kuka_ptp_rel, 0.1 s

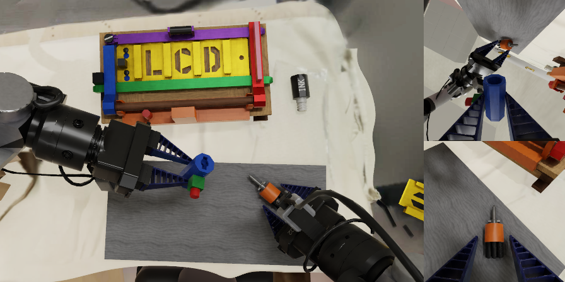R joints -19 -70 65 -127 -6 30 -51, 266 -138 31, 45 51 -73, 77 -64 3, 52. L joints -54 47 -73 -61 159 70 2, 311 22 131, -29 -91 -31, 87 -12 -47, 32. Camera 304 1 749, 10 -3 -100, 0 -100 3

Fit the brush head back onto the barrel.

R: PTP_REL {A1 -0.02, A2 0.17, A3 0.03, A4 0.11, A5 0.03, A6 0.05, A7 -0.01}
R: GRIP(52.3)
L: GRIP(0.0)
